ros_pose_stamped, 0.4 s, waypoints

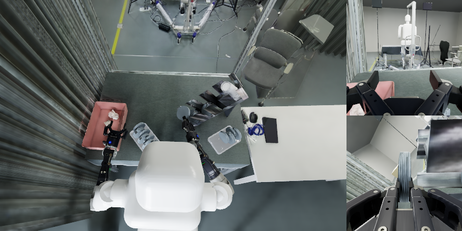R 458 -115 230, 95 30 0, 18 -59 -79, 15. L 436 319 210, 97 -19 13, -19 -98 1, 89. Camera -15 -25 1223, 44 -1 -90, 1 -100 2
right_pose: {position: {x: 0.4584, y: -0.1151, z: 0.2304}, orientation: {x: -0.676, y: 0.210, z: -0.580, w: 0.403}}
right_gripper: {position: 0.0153}
left_pose: {position: {x: 0.4355, y: 0.3186, z: 0.2098}, orientation: {x: 0.657, y: -0.060, z: 0.748, w: 0.074}}
left_gripper: {position: 0.0890}

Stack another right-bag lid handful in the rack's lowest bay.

right_pose: {position: {x: 0.4837, y: -0.1377, z: 0.1937}, orientation: {x: -0.674, y: 0.212, z: -0.582, w: 0.403}}
right_gripper: {position: 0.0000}
